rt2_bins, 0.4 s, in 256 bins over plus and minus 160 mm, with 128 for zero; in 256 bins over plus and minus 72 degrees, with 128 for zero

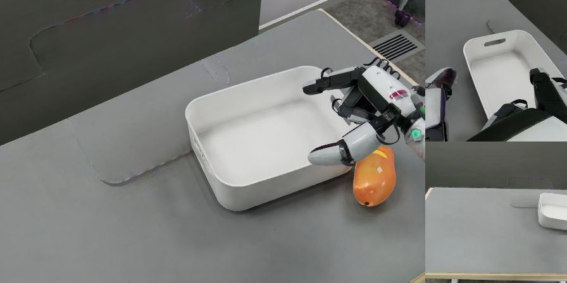R 423 93 168, 16 80 -58, 98 -8 15, 95, tips 38 8 149, 41 131 158, 11 69 89, -8 71 85, -27 74 81. Camera -98 271 764, 63 -3 -77, -5 -100 0

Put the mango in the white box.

0 116 109 122 157 164 127 0 128 128 128 128 128 128 128 128 128 128 128 128 128 128 128
